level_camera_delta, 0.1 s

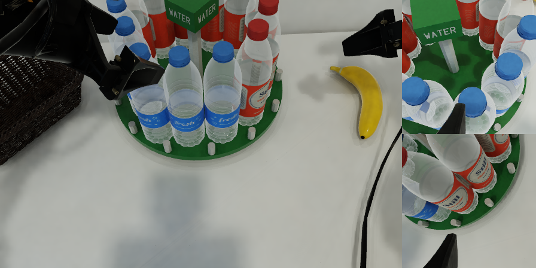R 231 336 359, -53 73 43, 83 34 44, 100. L -99 280 304, 56 69 47, 61 4 -79, 99. Camera 587, -3 84 54, 100 4 0

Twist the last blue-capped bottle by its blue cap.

R500500500500500500501 L488490497504490496501
